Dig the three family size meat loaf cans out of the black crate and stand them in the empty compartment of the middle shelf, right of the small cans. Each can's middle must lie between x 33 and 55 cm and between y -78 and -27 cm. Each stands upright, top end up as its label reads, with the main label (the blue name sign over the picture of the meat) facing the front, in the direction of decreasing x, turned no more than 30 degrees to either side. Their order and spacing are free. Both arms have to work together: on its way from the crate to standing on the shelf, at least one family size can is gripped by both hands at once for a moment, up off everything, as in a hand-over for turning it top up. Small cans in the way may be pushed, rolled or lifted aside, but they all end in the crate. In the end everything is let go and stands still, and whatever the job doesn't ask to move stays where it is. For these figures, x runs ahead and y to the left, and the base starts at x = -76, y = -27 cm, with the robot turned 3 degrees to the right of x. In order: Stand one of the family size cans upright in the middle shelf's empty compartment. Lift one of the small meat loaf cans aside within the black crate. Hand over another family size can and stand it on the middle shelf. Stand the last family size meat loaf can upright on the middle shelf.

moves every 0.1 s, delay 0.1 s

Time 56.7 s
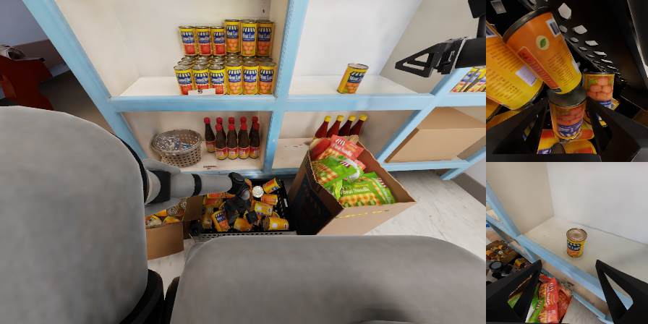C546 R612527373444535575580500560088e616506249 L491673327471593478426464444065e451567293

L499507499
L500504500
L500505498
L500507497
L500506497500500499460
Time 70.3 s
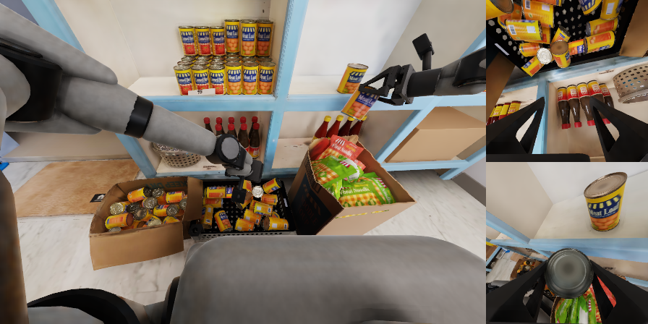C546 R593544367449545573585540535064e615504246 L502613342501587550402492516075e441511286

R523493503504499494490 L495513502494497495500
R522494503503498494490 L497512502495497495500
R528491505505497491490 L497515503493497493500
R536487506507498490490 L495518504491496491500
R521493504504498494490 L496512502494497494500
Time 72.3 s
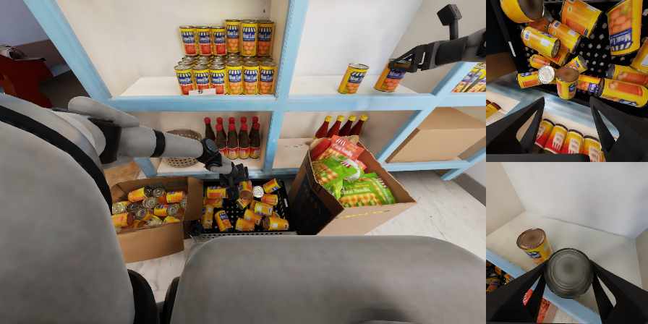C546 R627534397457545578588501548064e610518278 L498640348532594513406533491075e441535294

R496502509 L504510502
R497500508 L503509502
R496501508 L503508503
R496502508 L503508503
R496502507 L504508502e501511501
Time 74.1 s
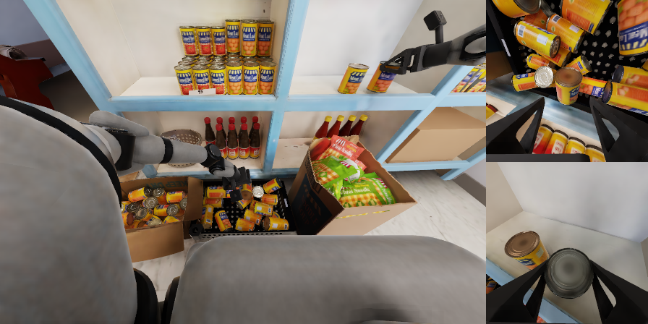C546 R625536402456545578587501549064e606520284 L500646349533593514406534491075e442541295

L500506503502498495500
R500502499 L500505504502498495500
R501504499 L499504506503498494500
R500504500 L498505505503497495500
R500504500 L498506503502497495500
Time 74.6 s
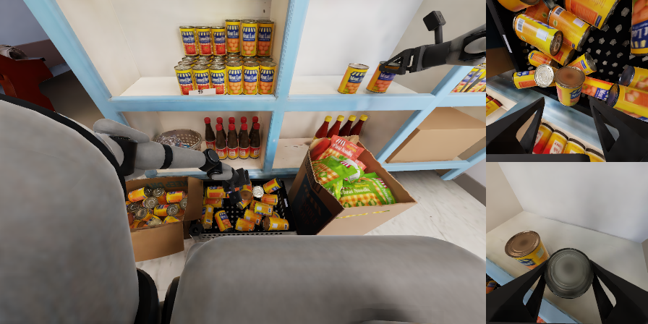C546 R625537402456545578587501549064e606520284 L501649351539590518410542490075e442545294

R501504500 L499506504502498494500
R501504500 L498505505503498495500
R501504500 L499505504503498495500
R501505500 L501505504503498494500
R500504500 L499505505502498495500
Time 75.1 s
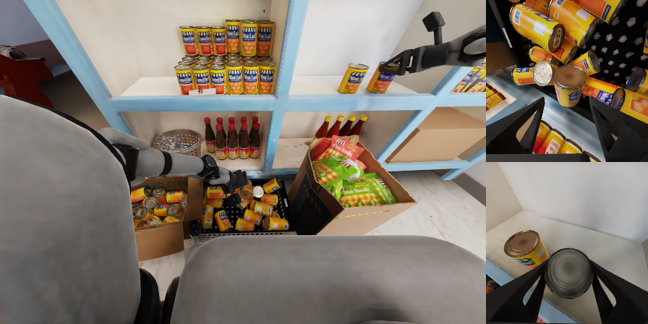C546 R625537402456545578587501549064e606520284 L501652352546586523414549490075e441549293

R500503500 L501505504502498495500
R501501500 L502505504503498494500
L504505503503498494500
R500502500 L504506502501499496500
R500503500 L504505504
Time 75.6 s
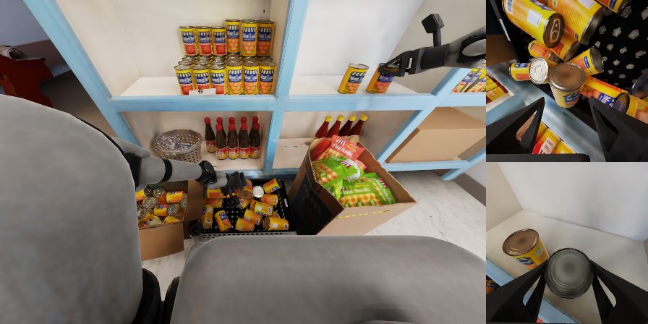C546 R625538402456545578587501549064e606521284 L500655354551581528418556488075e441553293

R500503500 L505503504
R500502500 L506503502
R500502500 L506505502
R500502500 L505504502
R500503500 L506504501
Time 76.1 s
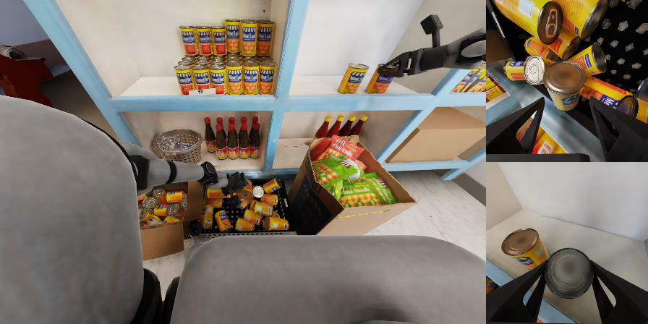C546 R625539402456545578587501549064e606521284 L501657356551581529418556488075e444556294

R500502500 L507504502
R500502500 L506504502
R500503500 L507504501
R500503500 L506505502
R500503500 L506504502
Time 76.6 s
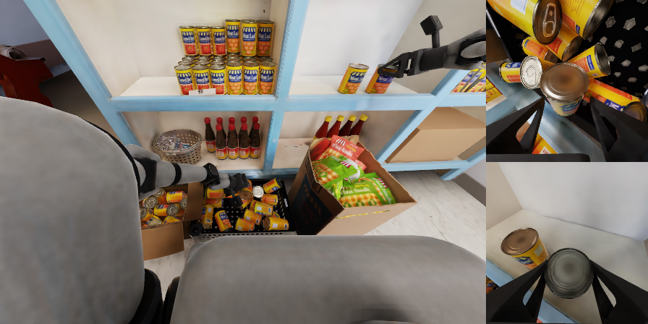C546 R625539402456545578587501549064e606521284 L503660357551581529418556488075e446558294

R500504500 L507504502e502508499
R501504500 L507504502e502509499
R501503500 L505505500
R500504499 L504507499
R500506499 L505507500
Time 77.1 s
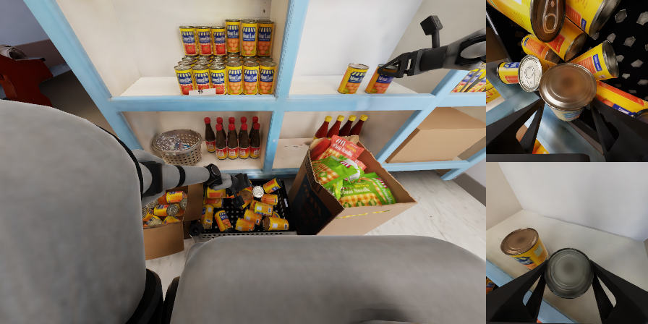C546 R625539402456544578587501549064e606521284 L505662358552580529419557489075e448561294

R501504500 L505503501
R501504500 L506503501
R499505500 L505504502
R500505500 L505503501
R500504500500500500521 L504501500500500498460
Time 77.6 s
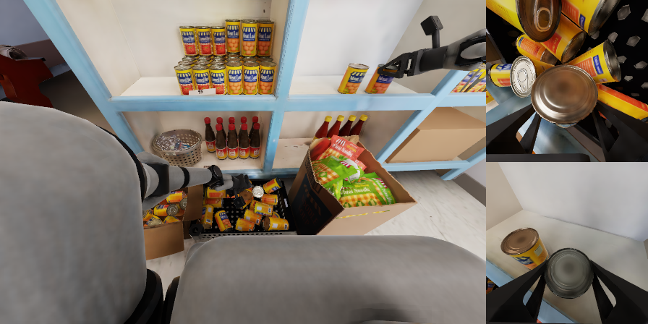C546 R625539402456544578587501549064e607521284 L506665359551581529418556489075e451563295

R500500500500500500521 L500500500500500500460
R500500500500500500519 L500500500500500500460
L501499501500500500460
R499503500 L501499501500500500460
R500503500
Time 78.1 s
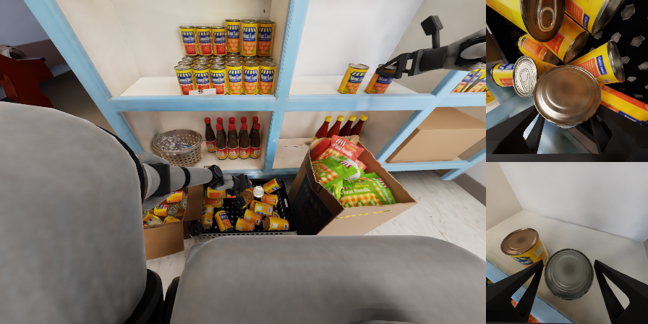C546 R625539402456544578587500549083e607521283 L506664359552580529419557489064e450563295

R508488485 L495476498
R516474470 L490453495
R521471463 L487445501
R518478464 L485450511504498500490
R512487468 L489458504
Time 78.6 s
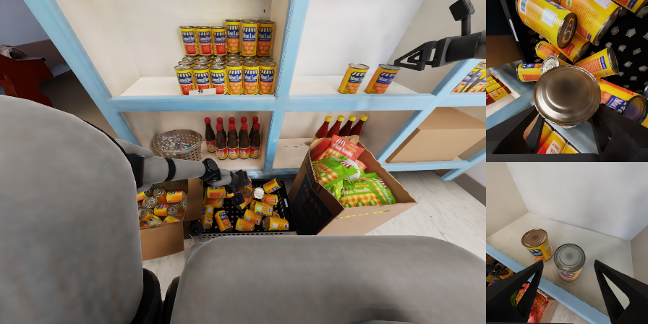C546 R630529392455543579587499550083e612517274 L504650356552581527418557488064e441553293

R509495479 L495473499
R509499476498501500506 L501474500501498496490
R507497470498501500506 L504470499500496494490
R511493464 L506466498501496493490
R511493477 L510466499501493489490
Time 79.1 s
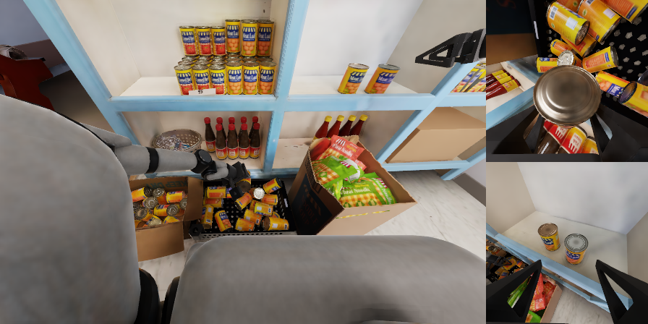C546 R632525379455544577586501550088e616511261 L504637353555578529421560486064e434543289

R506498492 L515467497500490485490
R499502501 L521468495500489482490
R497503502 L524468494501488482490
R497503502 L524469493501488482490
R497503501 L524469492500489482490
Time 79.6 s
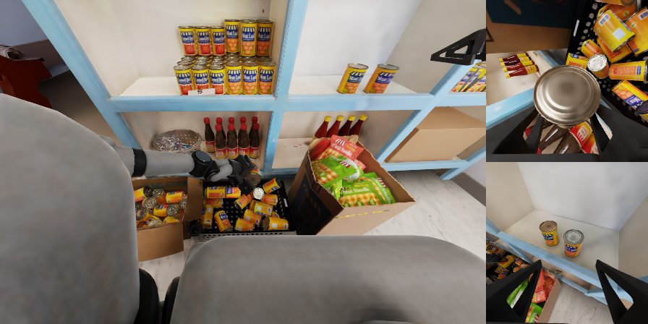C546 R635523374457544578587500548089e616508256 L512622351566563540443577473064e429541285

R498503501 L523469493500489482490
R499502501 L523468493500489482490e492513491
L524468493501489481490e493517492
L524469493500489481490
L523471491500489482490
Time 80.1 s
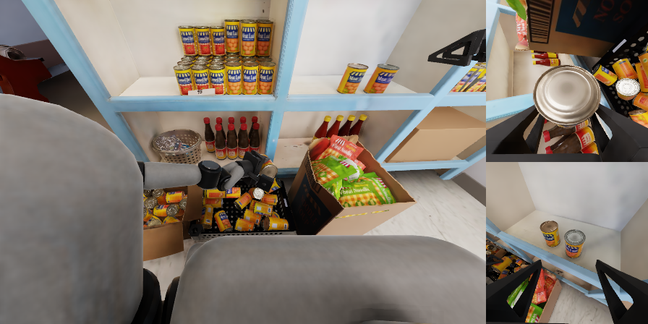C546 R634523375456544578587500549089e616509256 L524608347573543554474590464064e426546281

L524467493501489482490
L526465493501489481490e503534494
L527465492501489480490e506543493
L526469491500490481490
L526471492500490481490
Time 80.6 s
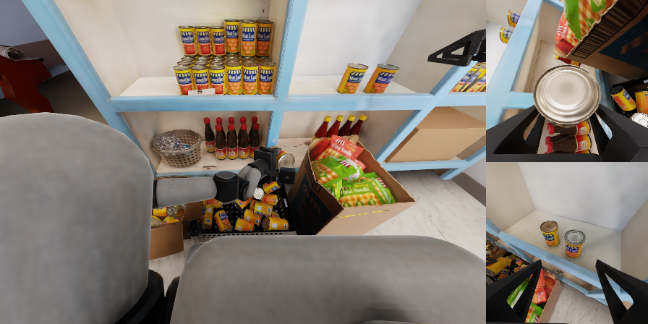C546 R634523375456544578587500549089e616509256 L535594344569522569509592462064e428560279

L527464499498490482490e522544497
L527461502494492484490e527545496
L518474500496496490490
L517478502493497492490
L518472510489496491490
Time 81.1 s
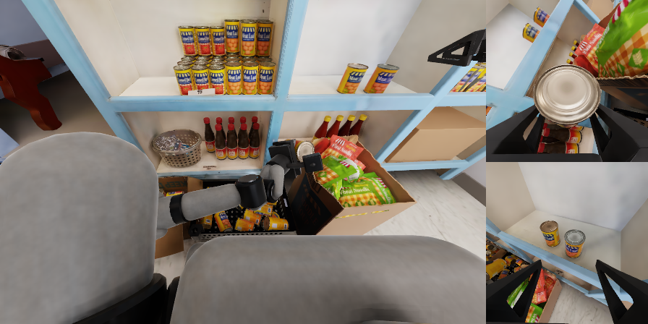C546 R634523375456544578587500549089e616509256 L545583344562514577534583457064e438577278

L519469507492498491490e526520505
L520468506493498491490e531520505
L520473510488496490490
L518473509491497491490
L519469509492498491490
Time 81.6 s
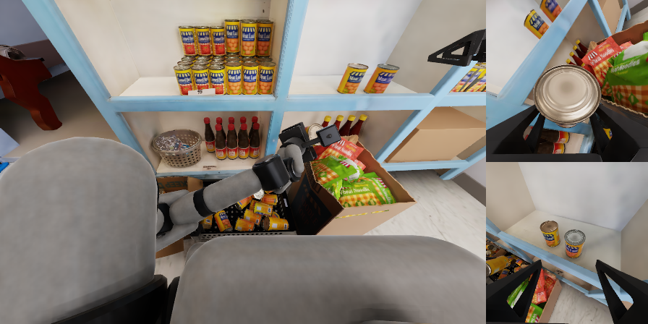C546 R634523375456544578587500549089e616509256 L553572349559523577547568444064e453584282

L520472512488497492490
L517473510492497492490
L519468508493498491490
L520471512488496491490
L517473510491497492490
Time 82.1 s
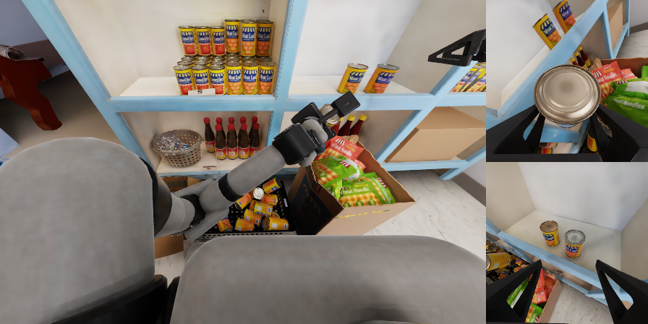C546 R634523375456544578587500549089e616509256 L561563355557531576558550436064e470585288

L520468506492498491490
L520472511488497492490
L517473510491497492490
L519469507492498491490
L521471509489497491490
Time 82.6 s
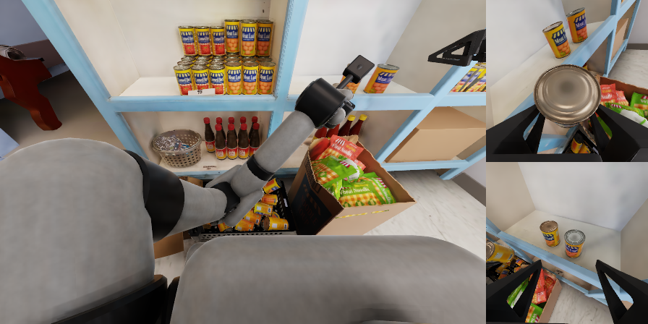C546 R634523375456544578587500549089e616509256 L569552361557538573567530432064e490579292

L516473509491497492490
L517470510491497491490
L518472516487495491490
L512477512492496493490
L510478514498499495490e509478508
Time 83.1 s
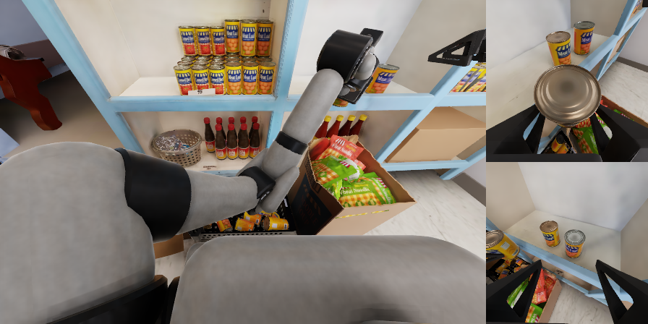C546 R634523375456544578587500549089e616509256 L577543368558546567573506432064e508568294

L507484527498499497490e502474513
L504485531498498498490
L505484528
L505486529503501498490
L500491532
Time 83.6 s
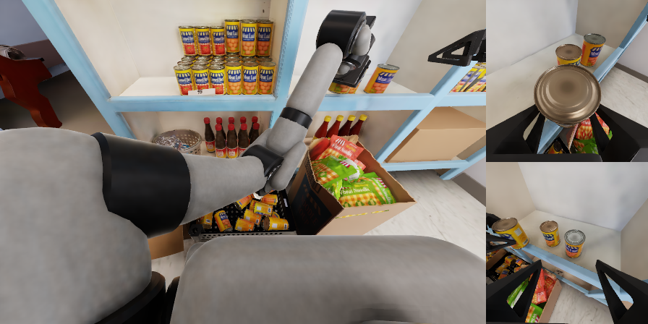C546 R634523375456544578587500549089e616509256 L580539381559548565574499433064e510557299

L499495524e489479511
L500498518e487483510
L498498518503499501490
L497500516
L499499512
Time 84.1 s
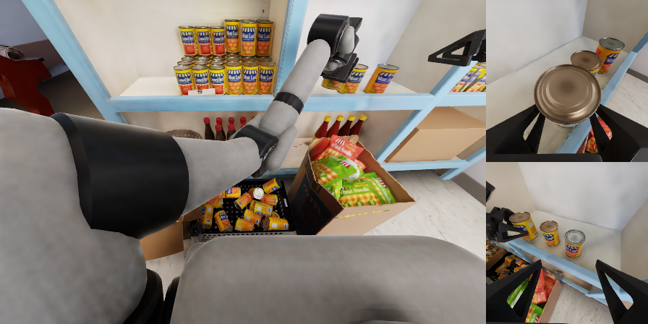C546 R634523375456544578587500549089e616509256 L579541393559548565575499434064e506549303

L500497510
L500495509e493489505
L500496507e492489505
L497495508503499500490
L497497509
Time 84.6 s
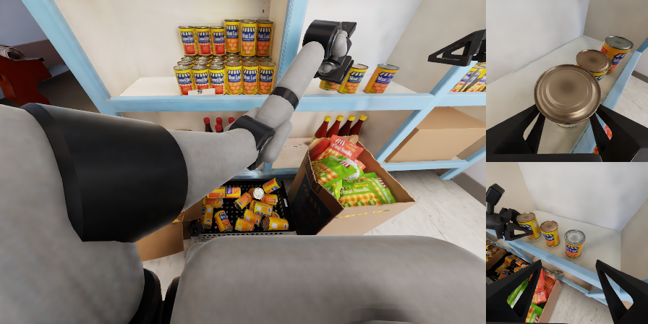C546 R634523375456544578587500549089e616509256 L579543397560547565574499433064e504545304

L500497507
L501494505
L501492502e497493502
L501491500e497494501
L499491502
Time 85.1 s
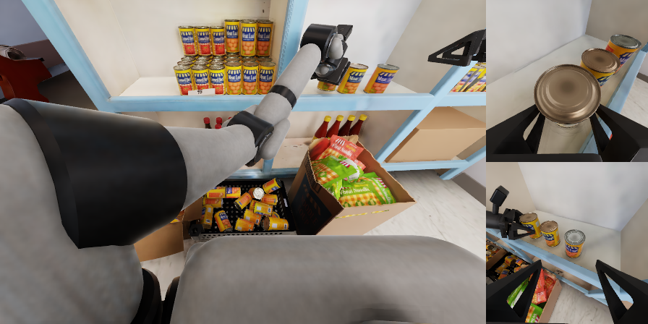C546 R634523375456544578587500549089e616509256 L579544399560547565574498433064e503543305

L499493502
L499493502
L500494501
L500496500
hold
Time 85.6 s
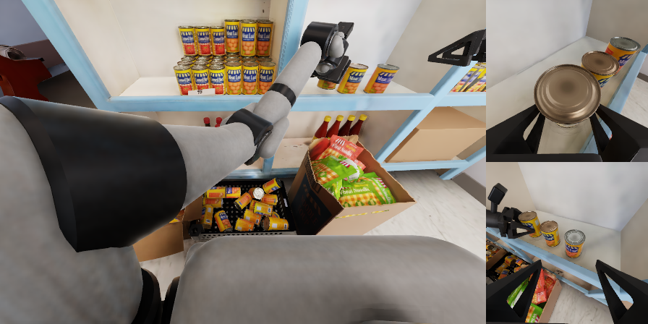C546 R634523375456544578587500549089e616509256 L579543399559546566574500433064e503543305

hold
hold
hold
L501505500
L501509500
L500512500
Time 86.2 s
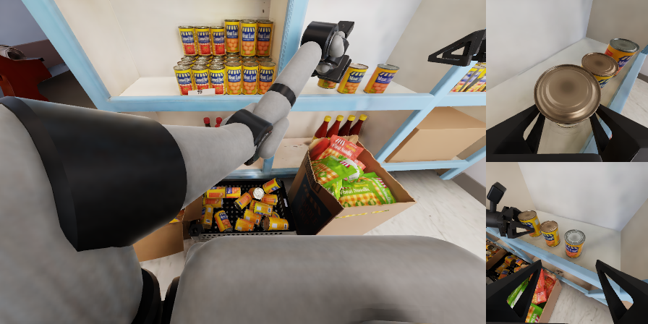C546 R634523375456544578587500549089e616509256 L579543399559546566575500433064e502543305

L499512500
L499511501
L499511500e494501502
L500507500500500500522e495499502
L498504501500500501522
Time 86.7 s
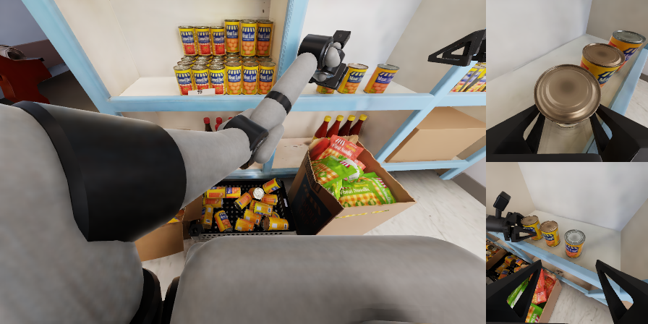C546 R634523375456544578587500549089e616509256 L580548399560545566574499433064e501546305

L498501502500499501519
L499505501
L498505501
L498506501
L498505501
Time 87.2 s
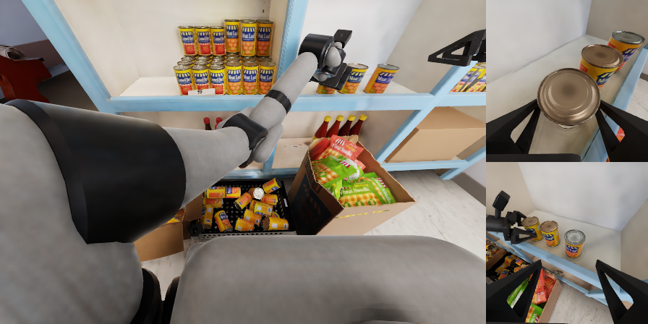C546 R634523375456544578587500549089e616509256 L580547399560545567574500433084e500546305

L490492490
L482477479
L480473472
L482480469
L487491467
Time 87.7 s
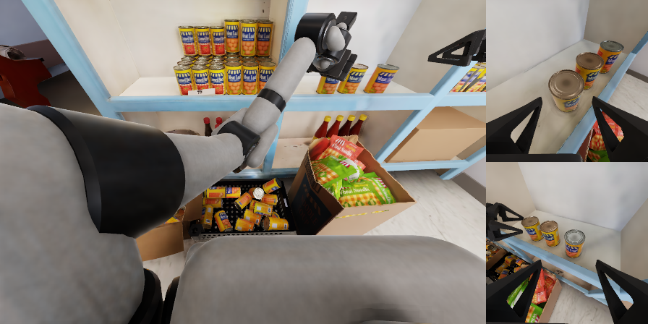C546 R634523375456544578587500549089e616509256 L573537390559545567575501434084e497550305

L493494470
L498498473
L500499484
L500498487499501499506e511510493
L499499485499501500506e513511492
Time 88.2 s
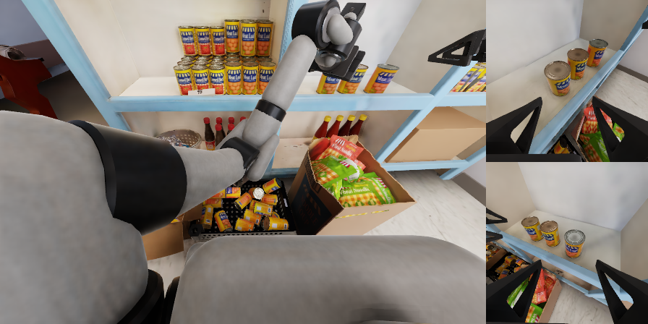C546 R634523375456544578587500549089e616509256 L569534379558546568576501434085e499557303

L502497483
L502497486
L499499491
L500499492
L500499491
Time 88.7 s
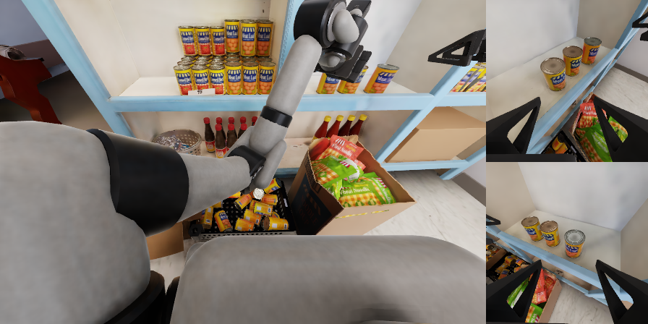C546 R634523375456544578587500549089e616509256 L569533373559546566575500433089e502561301

L500499491
L499499492
L499500495
L500500497
L501501498
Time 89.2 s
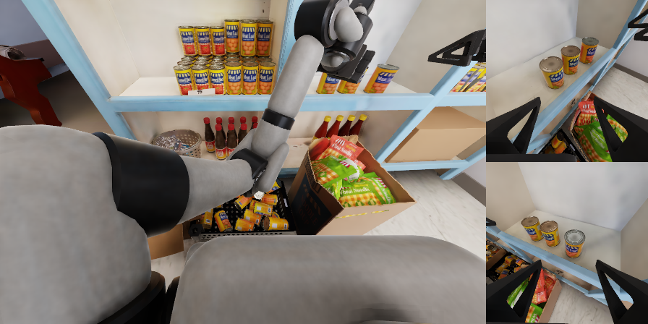C546 R634523375456544578587500549089e616509256 L569532370559546567575500434089e503562300

L501501498
L501501498
L501501498
hold
hold
hold
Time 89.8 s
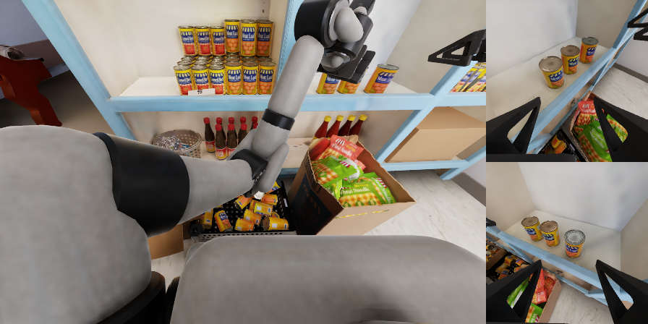C546 R634523375456544578587500549089e616509256 L569532370559546566575500434089e504562300

hold
hold
hold
hold
hold
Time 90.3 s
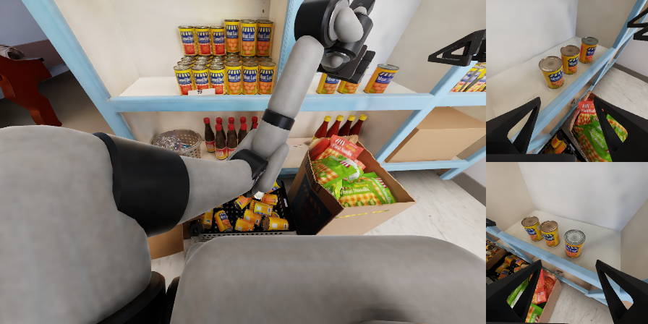C546 R634523375456544578587500549089e616509256 L569532370559546566575500433089e504562300

hold
hold
hold
hold
hold
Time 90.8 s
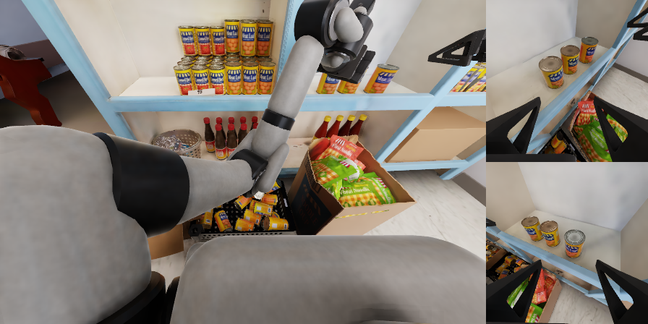C546 R634523375456544578587500549089e616509256 L569532370559546566575500433089e504562300

done
